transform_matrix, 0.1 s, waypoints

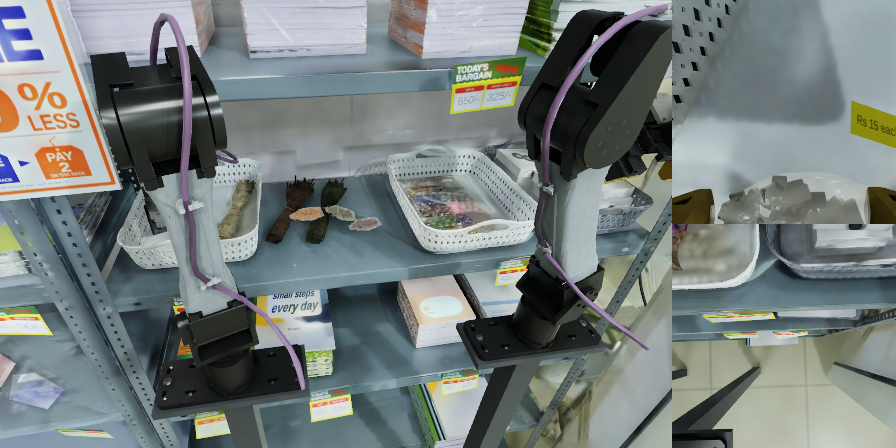R 106 -404 227, 47 -1 -88, -3 -100 -1, 93. L 351 347 60, 65 26 -71, 36 -93 -1, 55. Camera -348 139 521, 80 -13 -59, -16 -99 0
right matrix: 0.881 -0.027 0.473 0.106 -0.027 -1.000 -0.007 -0.404 0.473 -0.007 -0.881 0.227; gripper: 0.093
left matrix: 0.669 0.355 0.653 0.351 0.244 -0.935 0.259 0.347 0.702 -0.014 -0.712 0.060; gripper: 0.055

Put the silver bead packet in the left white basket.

left matrix: 0.655 0.322 0.684 0.359 0.225 -0.947 0.230 0.352 0.722 0.003 -0.692 0.050; gripper: 0.051
